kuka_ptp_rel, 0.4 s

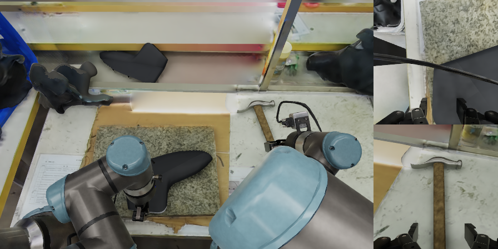R joints 47 -97 153 -166 -66 -230, 419 -290 76, 51 8 -86, 19 -98 2, 71. L joints 33 -122 150 -118 -90 38, 230 115 83, 0 0 -100, 100 -10 -1, 47. Camera 10 8 859, 52 -1 -85, -1 -100 0

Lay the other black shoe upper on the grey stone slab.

R: GRIP(69.9)
L: PTP_REL {A1 0.16, A2 -0.94, A3 -0.61, A4 1.26, A5 -0.13, A6 0.13}
L: GRIP(70.6)
